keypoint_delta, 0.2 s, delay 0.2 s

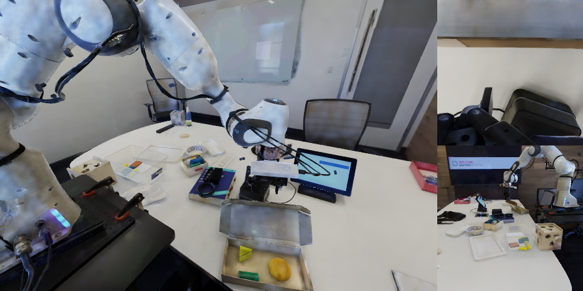R 162 465 512, 1 100 1, -98 1 18, 85. Camera 633, -1 46 89, 100 2 0

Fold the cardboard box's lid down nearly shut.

R512571501492502499501500496
